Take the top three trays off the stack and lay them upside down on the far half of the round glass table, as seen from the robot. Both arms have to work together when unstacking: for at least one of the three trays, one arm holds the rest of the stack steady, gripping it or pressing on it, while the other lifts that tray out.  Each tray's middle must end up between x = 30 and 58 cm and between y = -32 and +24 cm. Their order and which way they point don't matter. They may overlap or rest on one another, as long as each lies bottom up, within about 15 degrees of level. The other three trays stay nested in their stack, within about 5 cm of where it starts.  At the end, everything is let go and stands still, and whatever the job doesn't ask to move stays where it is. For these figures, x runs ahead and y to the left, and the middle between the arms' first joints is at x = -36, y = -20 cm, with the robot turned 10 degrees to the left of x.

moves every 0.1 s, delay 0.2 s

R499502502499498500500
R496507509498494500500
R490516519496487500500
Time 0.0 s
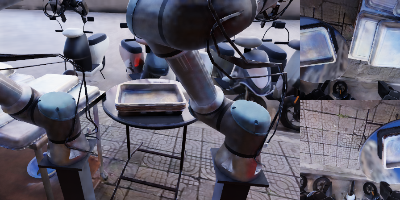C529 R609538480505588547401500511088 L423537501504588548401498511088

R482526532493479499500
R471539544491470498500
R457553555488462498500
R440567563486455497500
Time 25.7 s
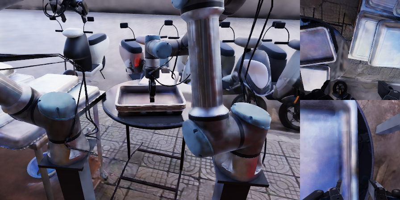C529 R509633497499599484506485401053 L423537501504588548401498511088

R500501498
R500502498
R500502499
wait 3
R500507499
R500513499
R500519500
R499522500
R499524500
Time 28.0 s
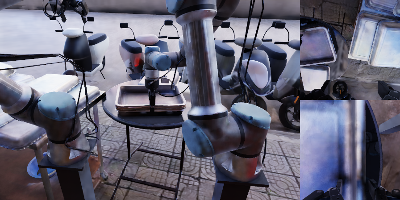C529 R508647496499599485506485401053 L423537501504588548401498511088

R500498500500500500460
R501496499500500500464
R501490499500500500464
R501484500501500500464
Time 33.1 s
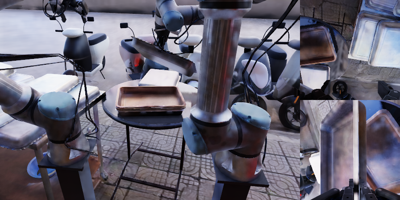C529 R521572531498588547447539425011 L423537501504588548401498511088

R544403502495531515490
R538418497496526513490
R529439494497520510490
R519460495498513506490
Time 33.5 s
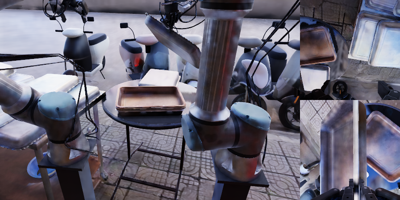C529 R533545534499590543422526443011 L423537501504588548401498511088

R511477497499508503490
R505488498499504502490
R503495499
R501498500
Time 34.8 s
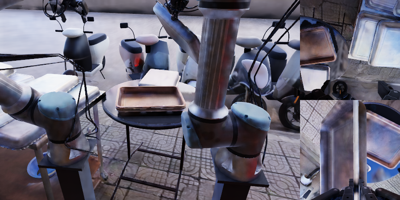C529 R536537538493592540413514453011 L423537501504588548401498511088

R464548602486510538490
R466554610484511542490
R471559615482513544490
R480547589486510535490
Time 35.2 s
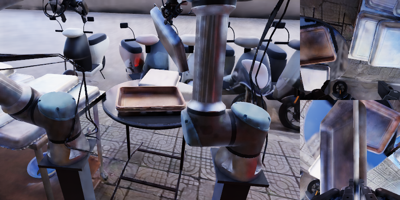C529 R526548562469590531410483460011 L423537501504588548401498511088

R486550589485510536490
R493553589484511538490
R499559594483512541490
R507563595481513544490
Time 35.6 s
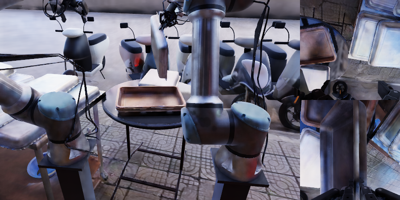C529 R520560585444579524418450472011 L423537501504588548401498511088

R515565591481513545490
R522563583481512544490
R528560572482511541490
R531555560484510537490
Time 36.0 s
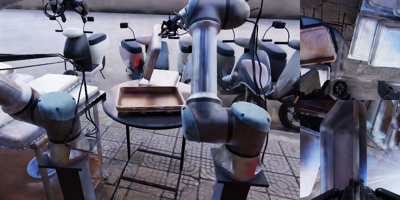C529 R522575608421558521440421490011 L423537501504588548401498511088

R532548548487508532490
R529540536489507526490
R522529525492505519490
R515519516495503513490
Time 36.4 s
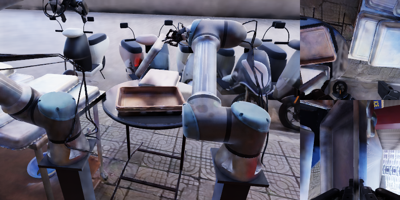C529 R528586621410537521463407504011 L423537501504588548401498511088

R509512509497502508490
R505507505499501504490
R503504502
R501503501
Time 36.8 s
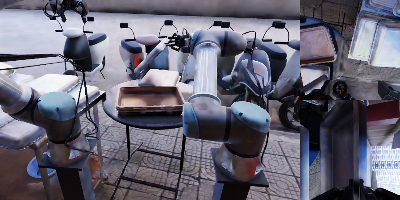C529 R532591626406526523475404510011 L423537501504588548401498511088

R501502500
hold
R500502500
R500502500
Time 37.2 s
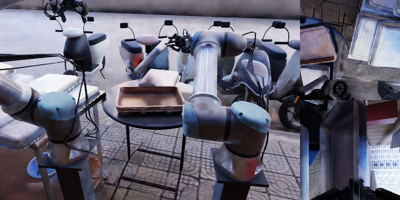C529 R532591626406526523476404509011 L423537501504588548401498511088

hold
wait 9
R501505500 L502505500502504501460
R501509500 L505511500504507502460
R501513500 L507516499505511503460
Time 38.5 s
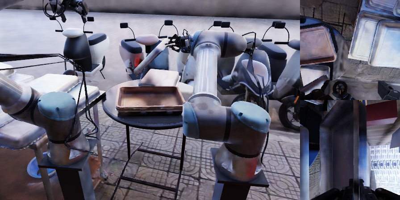C529 R532592626406526523476403510011 L423537501504588548401498511088

R501516500 L508519499506513504490
R501517499 L509521499507514504462
R501518499 L509521499507515504477
R502518499 L510522499508515504489
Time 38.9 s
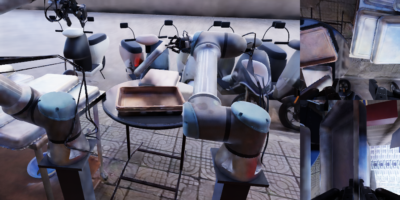C529 R533595626406526523476403510011 L425541501506586551402495520047

R502518500 L510521499507515504489
R502518500 L510522499507515504500
R501518500 L510522499507515504500
R501519500 L510522499508515504500
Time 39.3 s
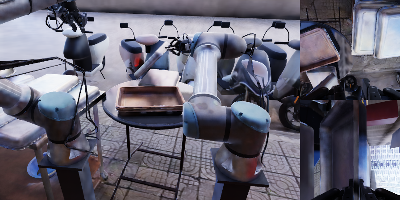C529 R533599626406526523476403510011 L427545501509583555405491530037

R501518499 L510522499508515504500
R502518499 L510522499508515504500
R502518499 L510522499507515505500
R502518499 L510522499507516505500
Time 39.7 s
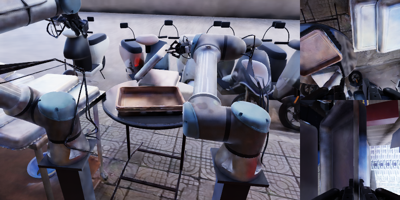C529 R533604626406526523476403510011 L429551501514579559411485542037

R502518500 L509522499507515504500
R503518499 L510522499507515504500
R504518499 L509522499508515504500
R505518499 L509522499508515504500
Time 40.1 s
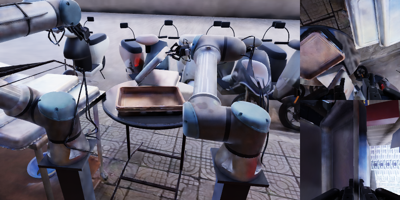C529 R534608626406526523476403510011 L432556500519577561418479552037

R506517498 L509521499508515504500
R507516498 L509522498507515504500
R509516498 L509522498507515504500
R510516497 L510522498507515505500
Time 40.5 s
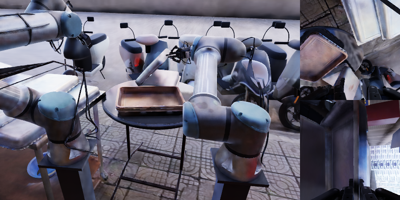C529 R535612625406526523476403510011 L434561500524574563424473560037

R510517497 L509522499507515505500
R510518496 L510522499507515505500
R511517496 L509522499508515504500
R511517496 L510523499508515504500
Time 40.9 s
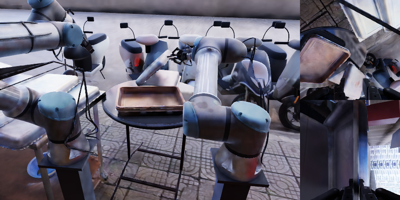C529 R537615625406525523476403509012 L436566500529571564434467567037

R511517496 L509522498507515504500
R511517496 L509523498507515504500
R511517496 L509523498507515504500
R511517496499500501490 L509523498507515504500
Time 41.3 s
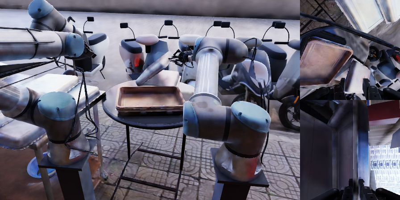C529 R540618624406525523476403509013 L439571500535568564444460572037

R511517496 L509522498507515504500
R511517496 L509522498508515504500
R511517496 L510522499508515505500
R511518496 L510523499508515505500
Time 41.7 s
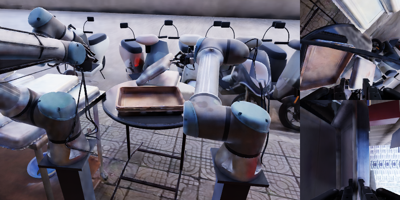C529 R543622623406525523477403510013 L441577499541565563456453577037

R510517496 L509522499507515504500
R510517496500500501490 L509522498507515504500
R510518496 L509522498507515504500
R510518496 L509523498507515504500
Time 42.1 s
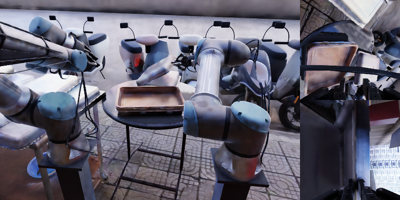C529 R545625623406524523477403510014 L443582499546563562466448578037

R509518496 L509522498507515504500
R509518497 L509523498507515504500
R508518497 L509523498508515504500
R508518497 L510523498508515504500
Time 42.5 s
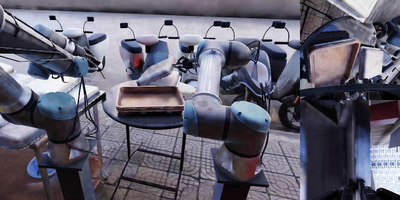C529 R548629622406523523478403509014 L446587499552561560478442579037

R508518497500500501490 L509522498508515504500
R508518497 L509522498508516505500
R508519497 L509522497508516505500
R508520497 L509522497508517505500
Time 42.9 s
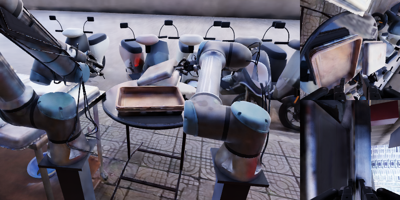C529 R550633621406523523479403510015 L448593498557559557490436577037

R507517497 L508518498507514504500
R507518497 L508518498508517505500
R507519497 L508519498509519505500
R506517498 L507516498509517505500
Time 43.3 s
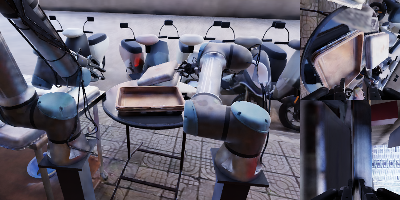C529 R551637620405522523480403509015 L450598498562558552503432573037

R506519498500499498526 L506513499510520506500
R505520498499499496526 L505511499511523506500
R504522498498499493526 L504510499512524506500
R504524498498499491526 L504509499511523506500
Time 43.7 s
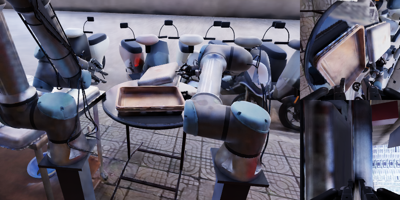C529 R553641620405522523479403509015 L452602497567558547517427566037

R503524498498500490518 L503508499511522506500
R504524498497500488500 L503507499511522506500
R503525497496499485500 L503507499511522506500
R503523497496499486500 L503506499510520505500
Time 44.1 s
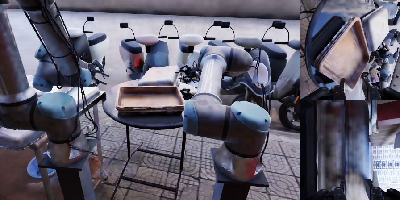C529 R554647619407529523473404511041 L453604497572557538533423554037

R505520497495499481500 L502505499511522506500
R507517498494499477500 L502504499512524506500
R509512498493499473500 L502504499512525507500
R510509498493499470500 L501503499512525507500
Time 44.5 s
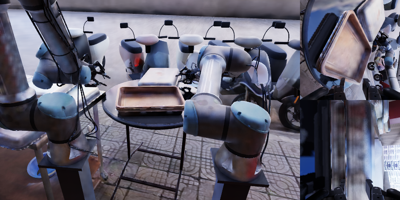C529 R556654619412543520459410514041 L454606497576558529547420538037

R510504498492499468500 L501502499509519505500
R510499498492499467500 L501502500506513503500
R509492499492499468500 L501502500504507502500
R508487499493499470500 L501502500502503501500
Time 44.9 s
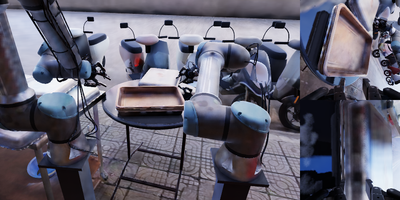C529 R558656618423562517441422519041 L454607496577560520556420522037

R506485499494499474500
R504484497495499478512 L501502500
R502485495496499482512
R501487493497499485512 L501502500
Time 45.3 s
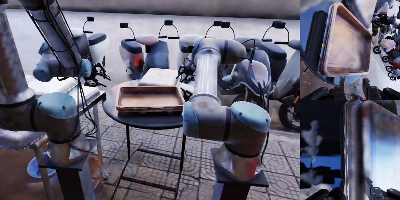C529 R560655617443581511422442523041 L454607497577561519558420518037

R500488493497499487512 L501502500
R499489493497499489500
R499491492497499490500
R499492493498499491500
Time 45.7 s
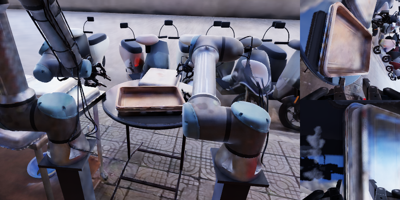C529 R560652616453588508415452524053 L454607497577561519558421518037

R499492494498499492500
R499493494499499493500 L500501499
R499494495499500493500 L500501499
R499494495499500494500 L500501500
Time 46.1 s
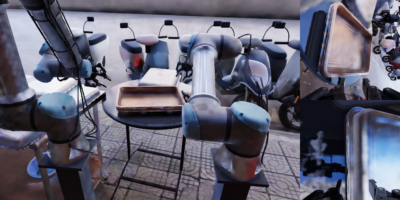C529 R560650614459591506412459524053 L454608497577561519558421518037

R499494496499500494500
R499495496499500495500 L500501500
R499495496499500495500
R499495496499499496500
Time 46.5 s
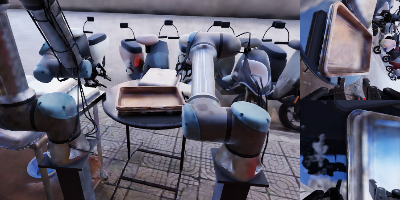C529 R560650613463593506410463524053 L454608496577561519558421518037

R499495496499499496500
R499495497499499496500 L501500500
R499495497499500496500
R499495497499500495500
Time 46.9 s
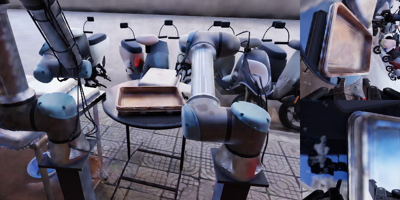C529 R560649612467594505409467524053 L454608496577561519558421518037

R499494497499500495500 L500501500
R499495497499500495500
R499495497499499496500
R499495497499499497500
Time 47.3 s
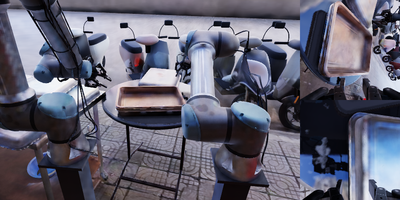C529 R560648612470595504408470525053 L455608496577561519558421518037

R499496498
R499496499
R499496500
R499496500
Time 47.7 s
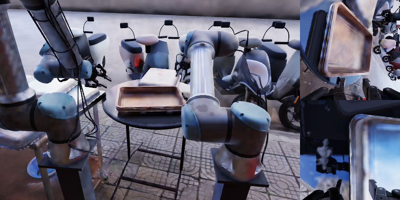C529 R560648611472596503407472525053 L455608496577561519558421518037

R499497501
R499497501
R499498501
hold
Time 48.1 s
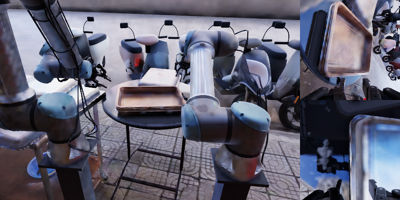C529 R560648611472596503407473525053 L455608496577561519558421518037

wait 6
R498499498
R492498493501496499500
R482495486501490498500
R470491476502482497500
R458488464503475497500
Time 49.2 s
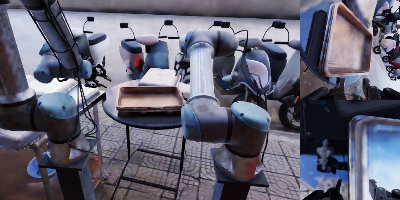C529 R559647610473596502407473523053 L455608496577561519558421518037

R447485452504467496500
R438483439504461496500
R431481425505455496500
R428481412505451496500
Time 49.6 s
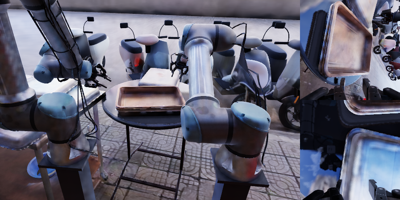C529 R548644601476597499403476501053 L455608496577561519558421518037

R427481399505447496500
R429482387504444496500
R447487410503456497500
R451488403503455497500
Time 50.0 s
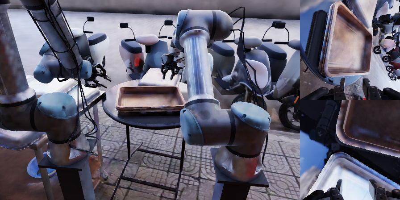C529 R533640583480598494409479465053 L455608496577561519558421518037

R455490396503453498500
R456491383502449498500
R467493405502460498500
R471495399501458498500
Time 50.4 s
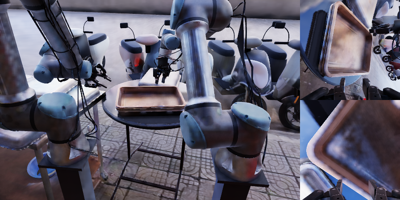C529 R519637555486598489433483428053 L455608496577561519558421518037

R476496397501458499500
R479498390501456499500
R483499388500456499500
R489501393500459499500
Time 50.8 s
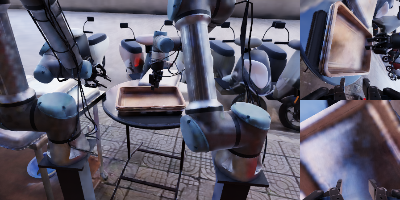C529 R512636534491599487458484411053 L455608496577561519558421518037

R493502405500464499500
R497502422500470500500
R499502443500478500500
R500501463500486500500
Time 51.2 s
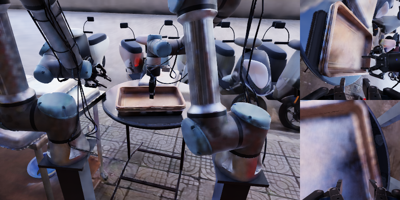C529 R509636506498599485494485401053 L455608496577561519558421518037

R500501479500492500500
R500500489500496500500
R500500495
R500500497
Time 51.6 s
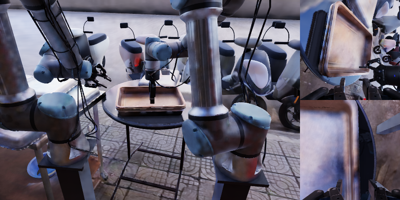C529 R509636498499599484505485401053 L455608496577561519558421518037

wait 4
R500506500 L500505500
R500512500 L500511500
R500518501 L500517500
R500522500 L500520500
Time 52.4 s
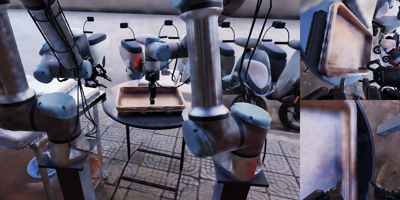C529 R509636497499599485506485401053 L455609497577561519558421518037

R500524500 L500522500
R500525500 L500523500
R500524500 L500523500
R500524500 L500523499
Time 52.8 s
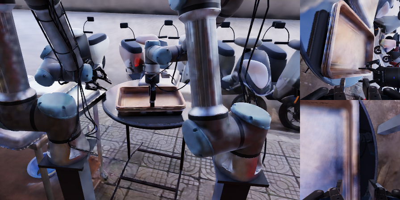C529 R509641497499599485506485401053 L455613497577561519558420518037

R500524500 L500523499
R500521500 L500523499
R500517500 L500523500
R500512499 L500524500
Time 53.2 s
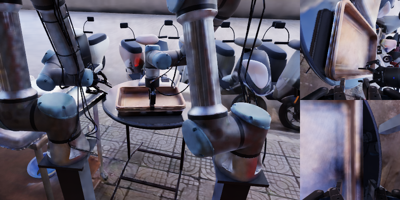C529 R509646497499599485506485401053 L455618497577561519558420518037

R500507499 L500524500
R500504499499501500460 L500524499
R501502500499501500460 L500523499500501500500
R501501500499501500460 L500523499
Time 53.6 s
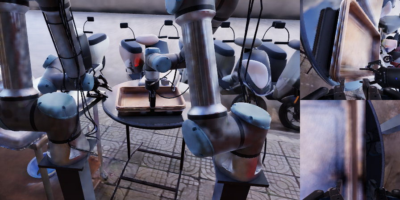C529 R509649497499599485507485401053 L455624497577561519558420518037

L501523499
R501498500500500500460 L501523500
R501496500500500500464 L500523500
R501491500500500500464 L500523500
